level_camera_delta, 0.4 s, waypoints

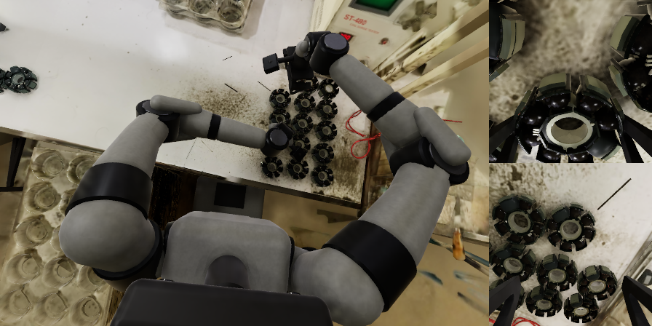R 203 587 368, 1 100 0, -13 0 99, 89. L 168 721 182, 0 100 0, -67 -1 -74, 83. Base. Camera 742, 8 99 14, 100 -8 0

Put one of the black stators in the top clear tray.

R500500500500500500500 L500473496499501501459 B500500500
